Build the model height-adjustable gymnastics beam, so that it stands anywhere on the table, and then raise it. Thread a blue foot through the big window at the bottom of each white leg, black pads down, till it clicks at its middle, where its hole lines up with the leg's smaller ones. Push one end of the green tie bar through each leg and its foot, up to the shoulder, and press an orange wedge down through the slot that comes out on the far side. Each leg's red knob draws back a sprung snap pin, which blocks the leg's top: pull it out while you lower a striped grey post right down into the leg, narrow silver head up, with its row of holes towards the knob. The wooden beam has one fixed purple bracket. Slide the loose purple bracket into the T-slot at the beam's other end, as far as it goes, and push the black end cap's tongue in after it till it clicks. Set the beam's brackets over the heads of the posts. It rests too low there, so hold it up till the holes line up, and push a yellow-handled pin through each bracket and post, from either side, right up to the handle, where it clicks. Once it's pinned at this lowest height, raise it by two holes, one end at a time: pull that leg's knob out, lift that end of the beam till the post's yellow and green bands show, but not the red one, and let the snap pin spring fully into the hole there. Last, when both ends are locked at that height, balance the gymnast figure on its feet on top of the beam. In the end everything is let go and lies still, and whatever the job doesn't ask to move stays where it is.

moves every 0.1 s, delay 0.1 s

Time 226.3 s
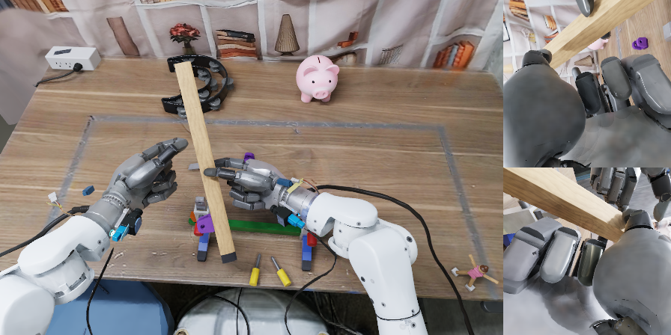C557 R475638337402482492519424437027e558645229 L463628345589486544482577562038e416641210

L493497502
L495499501
L498499501
hold
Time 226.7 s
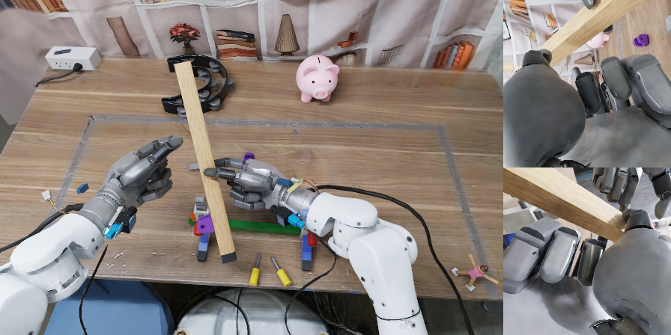C557 R475638337402482492519424437027e558645229 L461628345589486544482577562038e415641211

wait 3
R509492492 L496502502501503505500
R517483483 L494503505503506509500
R523479479 L492502507504506511500
R515487486 L496501504502503506500
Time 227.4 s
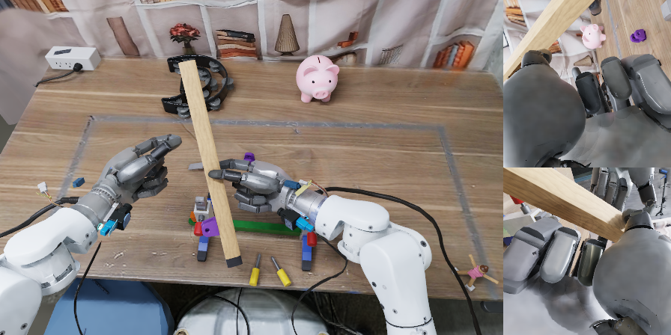C557 R478634333402482492519424438027e560645226 L460629346592492538479573565039e410639213

R516487487 L498501504502504506500
R519484481 L499503506504506509500
R523480479 L498504508504507510500
R516488487e515497492 L501504504502505506500
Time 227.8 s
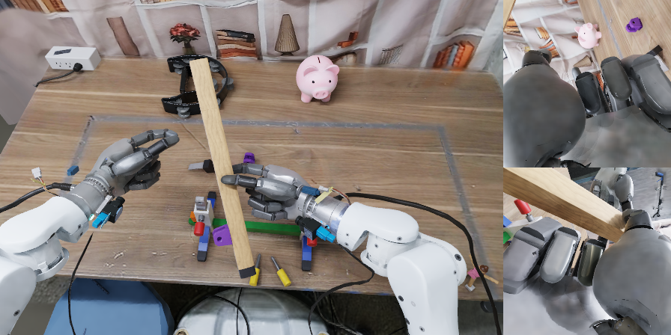C557 R485627326402482492519424438027e562645222 L459629349595501532475567570039e402636217

R511493492e515497496 L502506507503506509500
R510496494 L505509509505509513500
R506496495 L506512512506510515500
R503499498 L509515512505511515500
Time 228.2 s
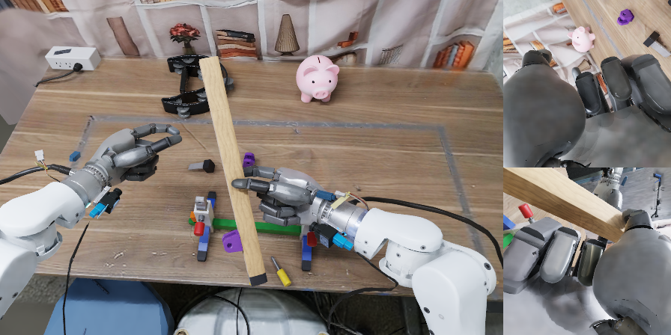C557 R489623322402482492519425437027e566644220 L459632352596515523473558576039e394631223

L511516513505511516500
R500502499e511497499 L513516514505511516500
R500502498e514497500 L516518513505511515500
R501504500 L517520513505511515500
